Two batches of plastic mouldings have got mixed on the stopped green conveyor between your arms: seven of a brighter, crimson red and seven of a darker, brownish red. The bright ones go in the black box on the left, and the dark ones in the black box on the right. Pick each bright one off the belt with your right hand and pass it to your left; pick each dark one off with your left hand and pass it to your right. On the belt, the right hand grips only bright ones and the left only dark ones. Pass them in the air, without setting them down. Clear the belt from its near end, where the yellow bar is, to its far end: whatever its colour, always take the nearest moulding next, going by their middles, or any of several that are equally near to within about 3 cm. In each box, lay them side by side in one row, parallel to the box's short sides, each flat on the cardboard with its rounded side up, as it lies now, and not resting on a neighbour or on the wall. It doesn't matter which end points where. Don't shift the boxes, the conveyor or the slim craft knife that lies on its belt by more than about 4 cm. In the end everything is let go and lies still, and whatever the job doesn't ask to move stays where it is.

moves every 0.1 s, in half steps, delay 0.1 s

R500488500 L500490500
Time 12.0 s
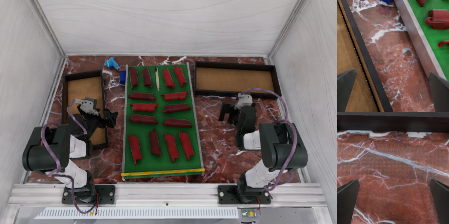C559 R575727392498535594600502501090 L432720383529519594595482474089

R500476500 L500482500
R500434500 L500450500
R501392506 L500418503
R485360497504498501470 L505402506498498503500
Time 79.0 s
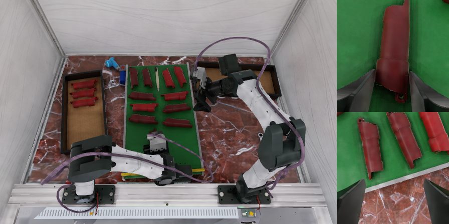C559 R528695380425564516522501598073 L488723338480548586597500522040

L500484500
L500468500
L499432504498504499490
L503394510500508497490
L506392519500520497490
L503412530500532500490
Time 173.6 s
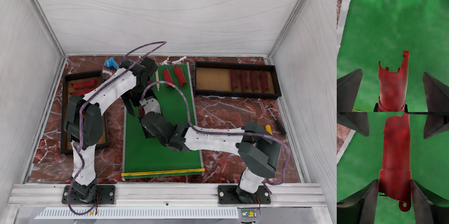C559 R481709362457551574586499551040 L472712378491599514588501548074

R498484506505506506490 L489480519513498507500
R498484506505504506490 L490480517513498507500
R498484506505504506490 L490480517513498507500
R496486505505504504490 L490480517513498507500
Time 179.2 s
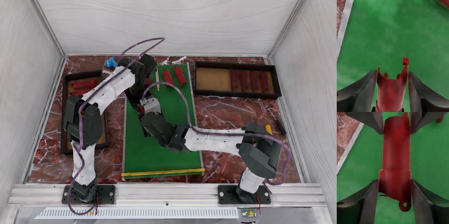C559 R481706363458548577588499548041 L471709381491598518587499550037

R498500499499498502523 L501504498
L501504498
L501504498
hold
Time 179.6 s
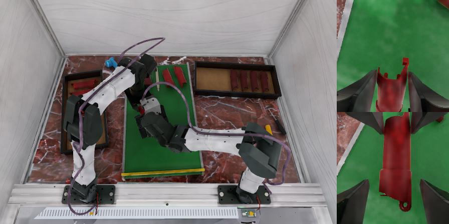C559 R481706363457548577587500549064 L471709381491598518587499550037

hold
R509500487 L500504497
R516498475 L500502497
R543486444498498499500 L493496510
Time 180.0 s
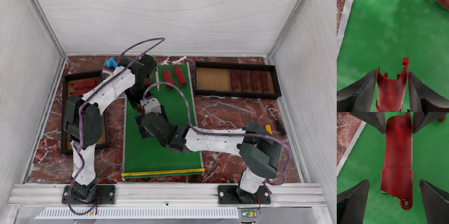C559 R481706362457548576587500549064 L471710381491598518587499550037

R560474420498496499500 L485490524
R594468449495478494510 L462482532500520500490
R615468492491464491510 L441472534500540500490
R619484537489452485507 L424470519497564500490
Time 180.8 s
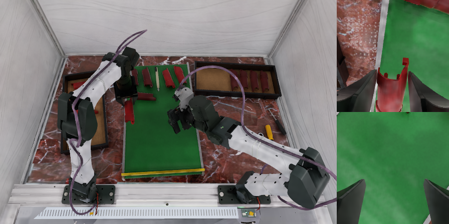C559 R511696365441552562572500569074 L455709386496599516598502518037

R567496551484406481500 L430466491507602493490
R553500539485412484500 L430472491509604494490
R546508521485420487500 L431478490507604493490
R526514494484436491500 L433484486507604493490
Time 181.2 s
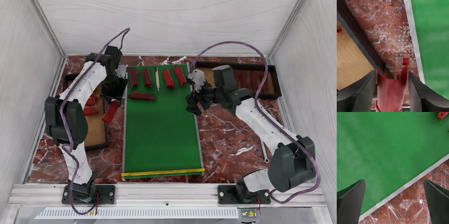C559 R525693380431561539546496589074 L442707384504599515597500474037

R515512483485452497500 L433484486507604493490
R504512474486468499500 L432490481507606493490
R502508477486480502500 L433492476506606492490
R500508483486488502500 L433502469503606492490
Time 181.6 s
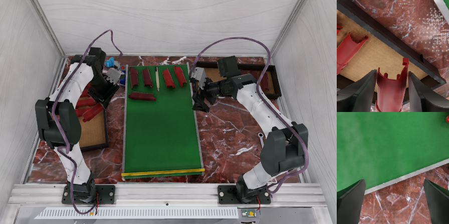C559 R527694380427565523526495596074 L430708384512599512576499435037

R498506489488494503500 L435508468503604492490
R497506493488496503500 L449528468503592492490
R499506494488498503500 L464542471501578491490
R499506494488498503500 L487540483504554491490
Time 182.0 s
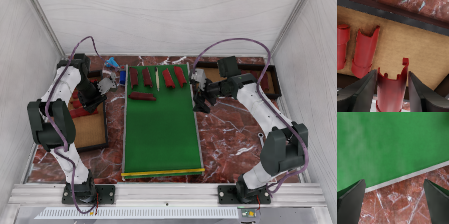C559 R527694379427565521523495597074 L417713380516599504543496410037

R499506494488498503500 L504530498509534491490
R499506494486498505500 L511514508510520493490
R499506494486498505500 L513500509509512491490
R499506494485498504500 L513492507507508493490
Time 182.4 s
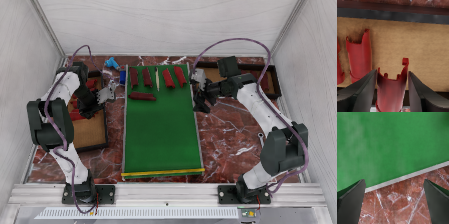C559 R527694379427565521523495597074 L415720378517599501527496404037

R497506493486498502500 L512490504506506492490
R497506493486498502500 L513490502503504492490
R498506496488498503500 L514490498503502492490
R498506496488498503500 L514490498503502492490
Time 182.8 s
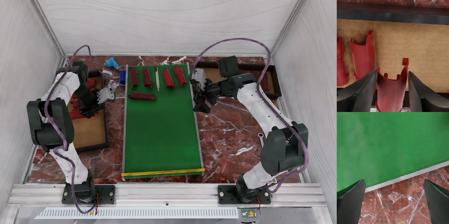C559 R528694379427565520523496597074 L415720379517599502526498403037

R498506496488498503500 L514490498503502492490
R498506496488498503500 L512490497501502491490
R498506496488498503500 L514490495501502491490
R498506496488498503500 L514490495501502491490
R498506496488498503500 L514490495501502491490
R499504494492500501500 L512490497501502491490
R499500494 L512490497500502493490
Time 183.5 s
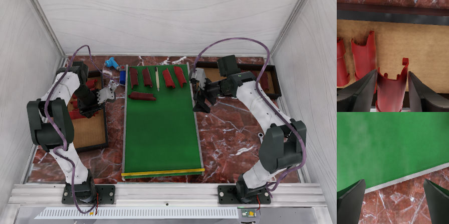C559 R527695379426565517522500597074 L415720379518598502525498403037

R499498494 L511490495502502494490
R498498496 L508490496
R500498497 L508490496
R498498496 L508490496
R498498496 L508490496
R498498496 L508490496
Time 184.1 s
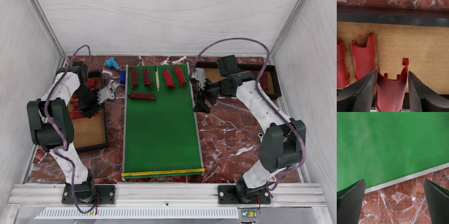C559 R527695379426565516522501597074 L416720379519598502525498403037

R498498496 L506490495
R500498497 L506490495
R500498497 L505494494
L502498494
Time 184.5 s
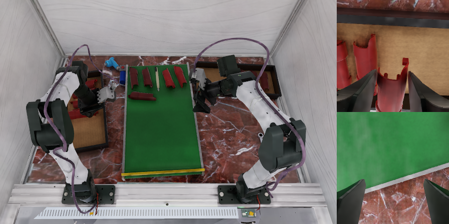C559 R527695379426565516522501597074 L417719380520598504525499403037

R500498497 L502500494
L500498493
L501506491
L501514491
L503530492
L501542498
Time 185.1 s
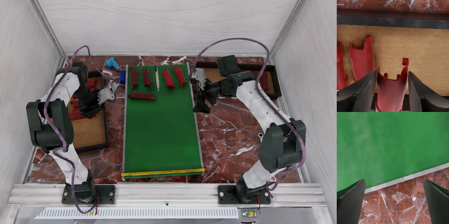C559 R527695379426565516522501597074 L417720378521598502524497403037

L501552506
L500556510
L499552514
L499548514
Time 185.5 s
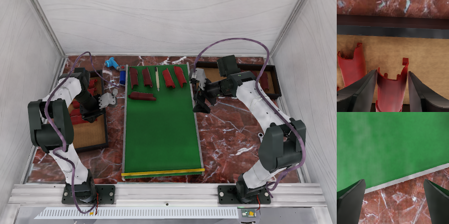C559 R527695379426565516522501597074 L417726377521598502524497403037

L501542513
L501536508
L501530506
L502524504
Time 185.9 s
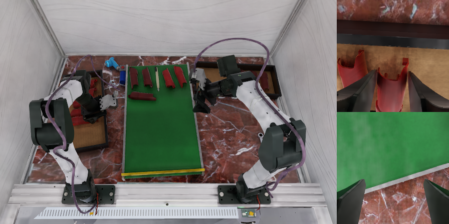C559 R527695379426565516522501597074 L417730378520598504524499403037

L502522501
L502520501
L501520498
L501520498
L501520498
L501520498
L501520498
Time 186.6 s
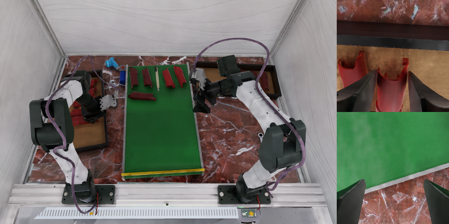C559 R527695379426565516522502597074 L417730378520598505524499403037

L501518498
L501512498
L502504501
hold
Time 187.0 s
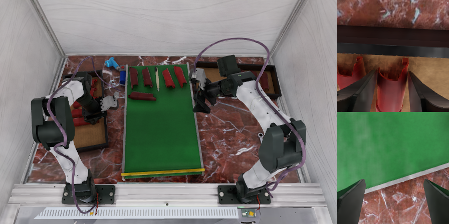C559 R527695379426565516522501597074 L417733378521598503524498403037

hold
hold
L500498500500500500514
L500498500500500500509
L500498500500500500508
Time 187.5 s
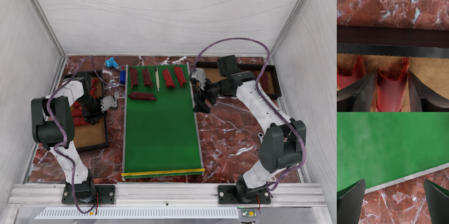C559 R527695379426565516522501597074 L417733378521598503524498403042

hold
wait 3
L502484501
L502470501
L502428501
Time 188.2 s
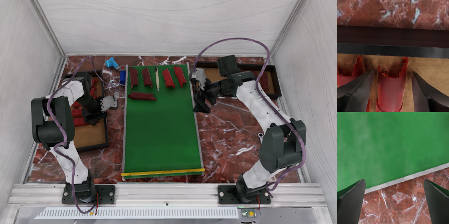C559 R527695379426565516522501597074 L417733378521598503524498403046

L504388505501500498500
L532364521506506485507
L561356529508510471507
L591376534508516454505
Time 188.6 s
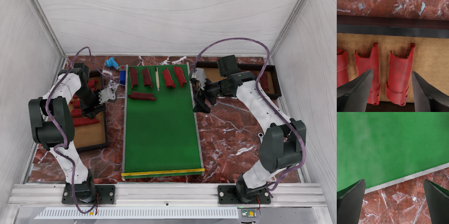C559 R527695379426565516522501597074 L418721382523597505524499403049

L612402536505522445500
L630436539501526437500
L636462544496528433500
L638472548499526430500
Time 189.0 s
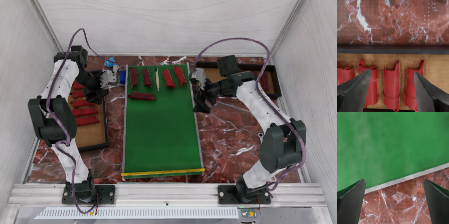C559 R527695379426565516522501597074 L431706392546589509516502401052

L637470552500526428500
L636472554501526427500
L635476558501526427500
L618498546500522436500
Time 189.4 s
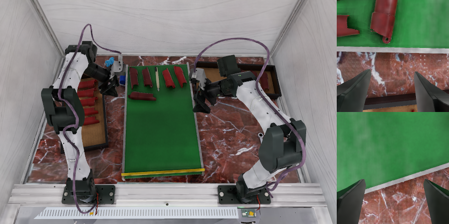C559 R527695379426565516522501597074 L448706403571570502504499400052

L601514531498518444500
L567516509498512462500
L543510506502506474500
L526494504506504485500
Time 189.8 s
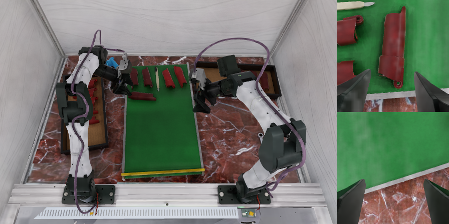C559 R527695379426565516522501597074 L460712407585553494496495400052

L520488502507504487500
L517488500504504491500
L516488499503502492500
L516490499502502494500
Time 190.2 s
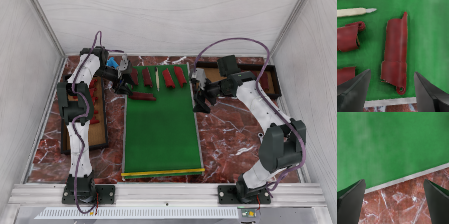C559 R527695379426565516522501597074 L461712408586550495495497400052

L516490499502502494500
L514490498502502494500
L514490498502502494500
L514490498502502494500
L515490496502502494500
L515490496500502493500
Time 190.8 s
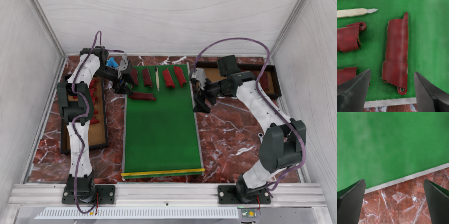C559 R527695379426565516522501597074 L461712408586550495495498400052

L512490497
L511488498
L510490497
L508490499
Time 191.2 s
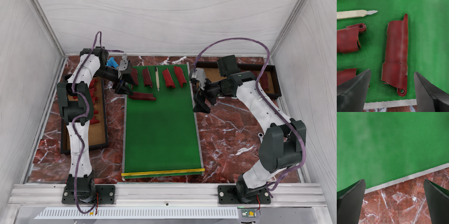C559 R527695379426565516522501597074 L461712408587549495495498400052

L508490499
L510490497
L510490497
L508490499
L508490499
L510490497
L510490497
L510490497
L508490499
L508490499
L507498493501502498500
L507506490503502500500
L505520489
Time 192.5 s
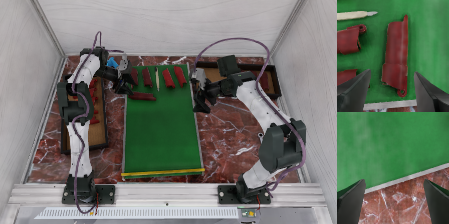C559 R527695379426565516522501597074 L462713408587548495495497400052

L507524493
L506520502510502500500
L505520506513502499500
L506516509513502499500
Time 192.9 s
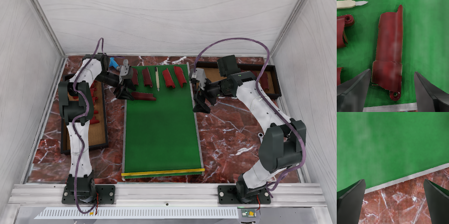C559 R527695379426565516522501597074 L462720406587548493495494400052

L506512509510502500500
L505506506510502500500
L506502505507500500500
L504502501
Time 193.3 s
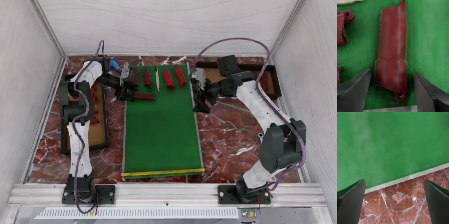C559 R527695379426565516522501597074 L462723407587548494495497400052

L503496502
L502496501
L502496501
L502496501
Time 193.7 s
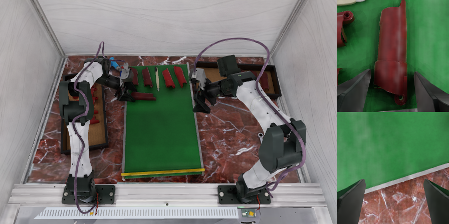C559 R527695379426565516522501597074 L462723407588547495495498400052

L500496500
L500496500
L500496500
L500496500
L500496500
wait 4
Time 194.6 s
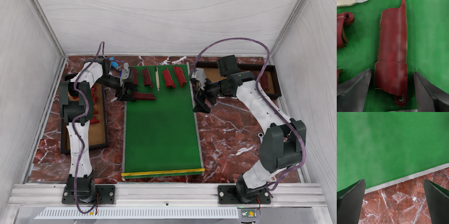C559 R527695379426565516522501597074 L463723407588547495495499400052

L497496500
L497498500
L497498500
L497498500
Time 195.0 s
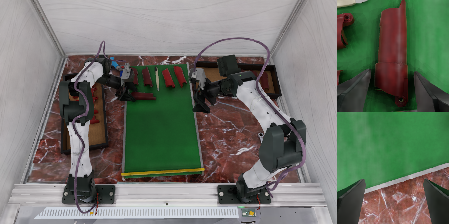C559 R527695379426565516522501597074 L463723407587548495494500400052

L497496500
L497498500
L497498500
L497496500
L497496500
L497496500
L497496500
L497496500500500500464
L497496500500500500464
L497498500500500500475
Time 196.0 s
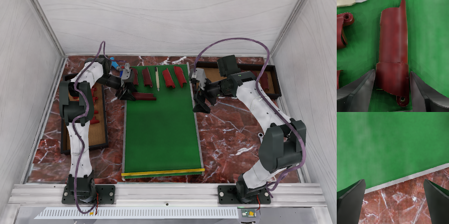C559 R527695379426565516522501597074 L463723407587549495495499400041

L498496499498500499476
L498496499500500500476
L498496499500500500476
L500484500
L498470499
L501432498
L502392497
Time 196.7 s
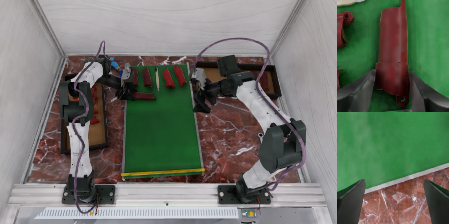C559 R527695379426565516522501597074 L463723407587549495495499400041

L538374478501506496490
L574374452498510496490
L611410425494516495490
L631444417491518496490
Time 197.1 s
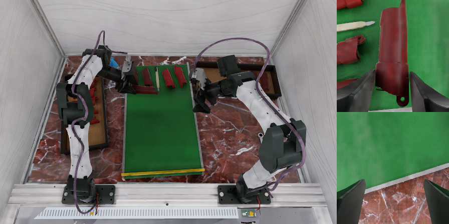C559 R527695379426565516522501597074 L468707405586550495491504400041

L633484418488516496490
L627504434491512496490
L610512454495508496490
L599510468501506496490
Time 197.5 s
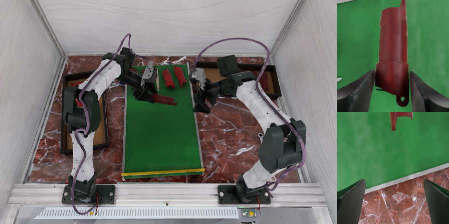C559 R527695379426565516522501597074 L490704389584550481479498402041

R489508502 L570502489
R479518502 L549500501504498495490
R461540506 L525494510504496495490
R445560512 L512492514504496495490
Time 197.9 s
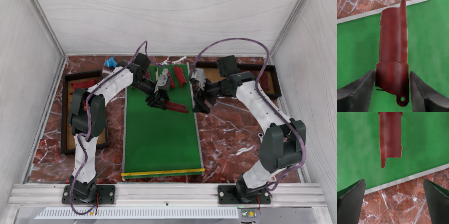C559 R527696378426565516522502597074 L501707385584550478476497403041

R443562521 L506490509502498494490
R449562530 L505490506
R467548533504506498500 L504490505
R478534531506506499500 L504490505
